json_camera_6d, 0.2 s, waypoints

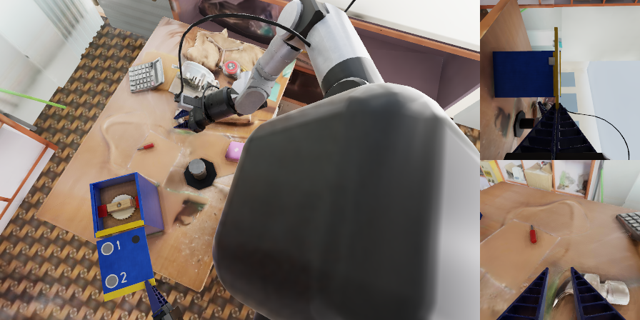R -218 -129 928, -88 22 42, -8 -94 32, 33. L -220 297 648, -60 -75 26, 0 -32 -95, 4. Camera 889, 0 -32 -95
{"right": {"position": [-0.218, -0.129, 0.928], "rotation": [-0.471, -0.247, -0.847, -0.082, -0.944, 0.321], "gripper": 0.033}, "left": {"position": [-0.220, 0.297, 0.648], "rotation": [-0.797, 0.572, -0.196, 0.002, -0.322, -0.947], "gripper": 0.004}}

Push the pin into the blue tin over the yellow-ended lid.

{"right": {"position": [-0.240, -0.117, 0.922], "rotation": [-0.462, -0.221, -0.859, -0.132, -0.940, 0.314], "gripper": 0.032}, "left": {"position": [-0.220, 0.294, 0.649], "rotation": [-0.791, 0.579, -0.195, -0.004, -0.325, -0.946], "gripper": 0.000}}
